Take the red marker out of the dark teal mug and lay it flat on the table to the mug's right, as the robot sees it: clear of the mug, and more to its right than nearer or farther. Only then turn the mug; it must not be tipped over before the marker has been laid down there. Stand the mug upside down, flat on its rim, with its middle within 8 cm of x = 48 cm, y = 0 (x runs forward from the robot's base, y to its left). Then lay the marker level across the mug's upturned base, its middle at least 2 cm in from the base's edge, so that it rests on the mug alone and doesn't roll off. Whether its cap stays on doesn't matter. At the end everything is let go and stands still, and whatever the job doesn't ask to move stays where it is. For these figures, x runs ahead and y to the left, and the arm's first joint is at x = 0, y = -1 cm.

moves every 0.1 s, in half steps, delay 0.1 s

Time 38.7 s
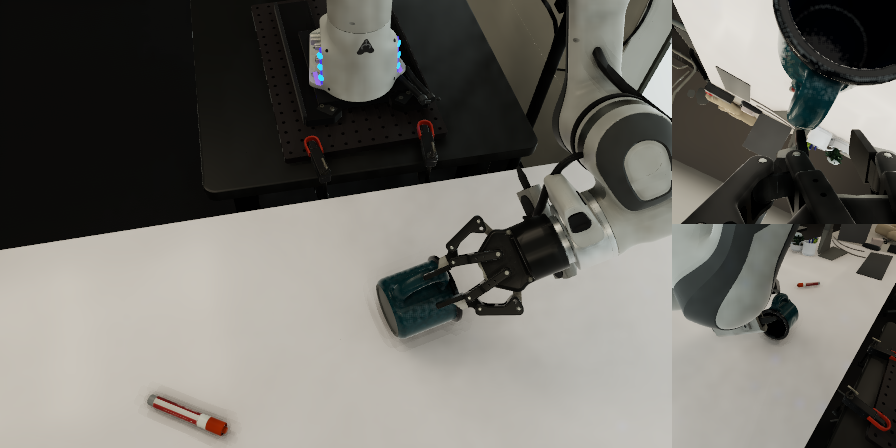C556 R530673338412543480540548422037e549553418

R491492519513494501500
R486490528509496501500
R483490537506496500500
R483494537492500497500
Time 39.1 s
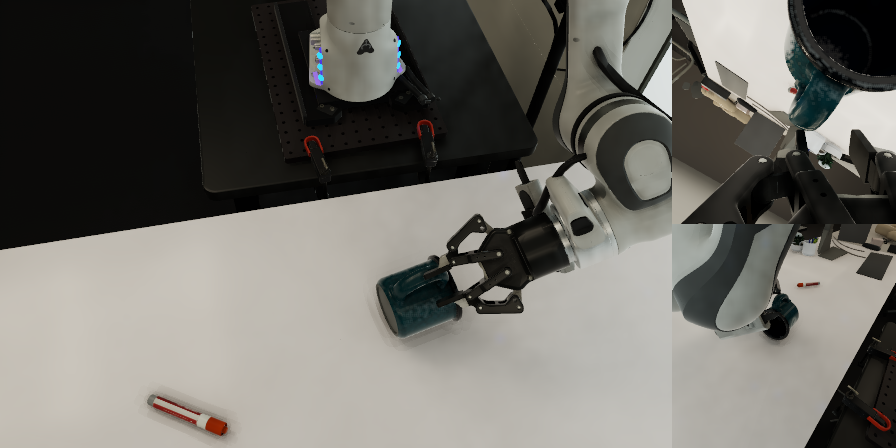C556 R530673340411542481541552425037e549553418

R484498535479504491500
R488502529467506488500
R490506524462506486500
R491512521459506485500
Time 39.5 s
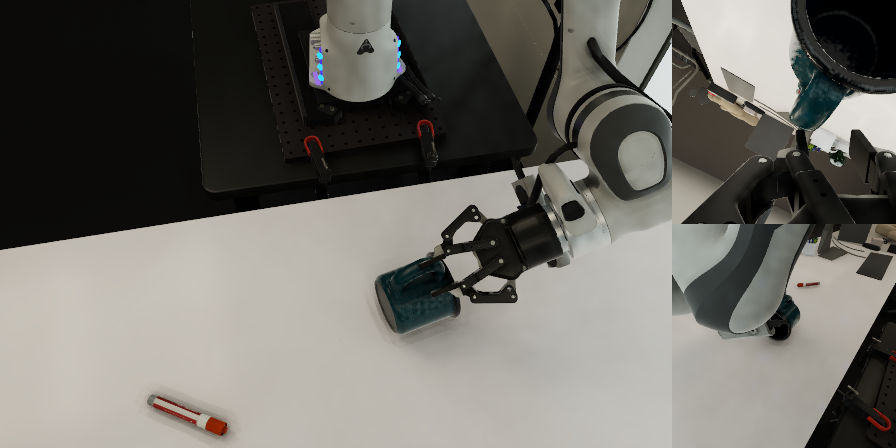C556 R528672343411541480538541417037e548551420

R493518520458506483500
R495524519457506481500
R497530519457506479500
R497536519458506478500
